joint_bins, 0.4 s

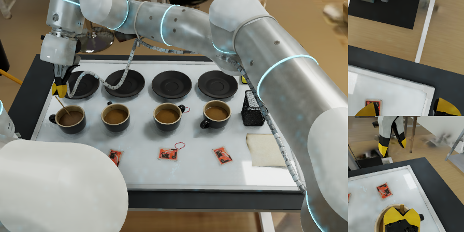R joints -101 -11 -3 41 -40 -2 -23, 707 378 161, -61 26 -74, 35 93 4, 4. L joints 133 94 58 127 67 62 85, 485 427 110, 0 0 -100, -16 99 0, 67. Camera 68 42 831, 64 -3 -77, -3 -100 1

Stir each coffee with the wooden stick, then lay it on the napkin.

116 125 130 122 155 120 123 0 128 128 128 128 128 128 128 129
